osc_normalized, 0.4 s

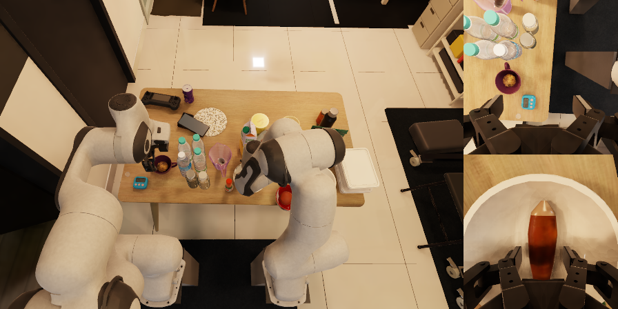R 395 -118 31, 0 0 -100, -93 37 0, 52. L 334 251 384, 1 -1 -100, -100 -3 -1, 85. Camera -97 -11 1257, 45 -2 -89, 0 -100 2

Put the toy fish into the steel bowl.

[0.000, 0.004, -0.003, 0.000, 0.000, 0.000, 1.00, 0.000, 0.000, 0.000, 0.000, 0.000, 0.000, -1.00]
